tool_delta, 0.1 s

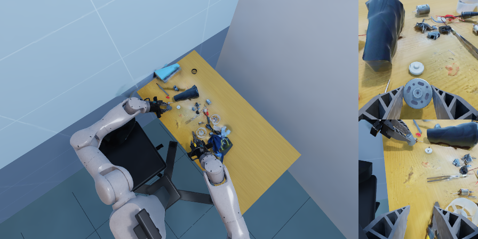R 77 983 158, -30 67 68, 91 0 41, 24. L -81 1091 397, 79 58 20, 24 0 -97, 28. Camera 1136, -1 96 28, 100 1 0

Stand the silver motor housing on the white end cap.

R500500500500500500499 L503500507500500500472
